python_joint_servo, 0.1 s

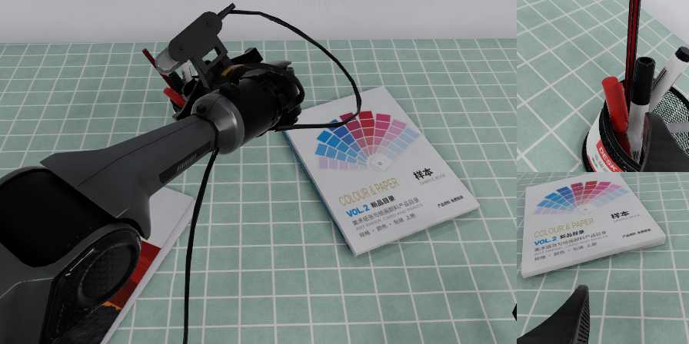R joints 5 1 1 9 21 -2, 161 -290 133, 92 11 -37, 8 -99 -10, 100. L joints -42 124 -108 65 65 -112, 515 105 148, 73 43 -52, 63 -73 27, 28. Camera 17 39 569, 61 -2 -79, -4 -100 0
right.servo_j([0.090, 0.012, 0.023, 0.161, 0.360, -0.035])
right.gripper.move(0.100)
left.servo_j([-0.726, 2.165, -1.879, 1.126, 1.129, -1.961])
left.gripper.move(0.028)

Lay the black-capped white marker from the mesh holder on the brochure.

left.servo_j([-0.689, 2.246, -2.003, 1.115, 1.189, -1.931])
left.gripper.move(0.027)
